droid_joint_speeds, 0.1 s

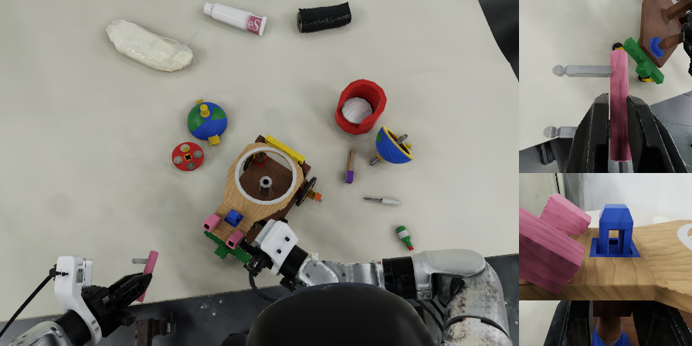R joints -50 -36 87 -15 41 -17 -36, 254 77 101, 67 74 0, 74 -67 1, 22. L joints 29 59 49 -24 -89 65 -25, 183 217 98, 56 -60 -57, -21 -77 60, 12. Camera 94 49 686, 37 -5 -93, -13 -99 0

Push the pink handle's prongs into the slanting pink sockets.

[-0.04, -0.49, 0.08, 0.03, 0.17, -0.45, 0.88, 1.00, -0.07, 0.05, -0.19, -0.13, 0.35, -0.10, -0.83, 1.00]
